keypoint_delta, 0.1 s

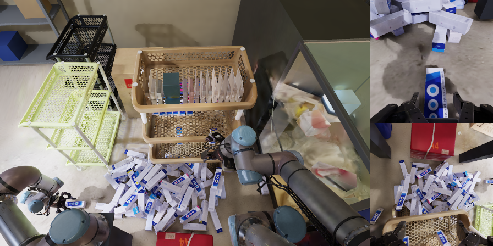R 128 910 399, -25 96 12, -97 -25 -1, 88. L -813 1562 352, 61 79 4, 4 2 -100, 65. Camera 1028, 0 83 56, 100 1 0

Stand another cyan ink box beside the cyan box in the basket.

R500500500504501500495498500 L512514503500499502500501493
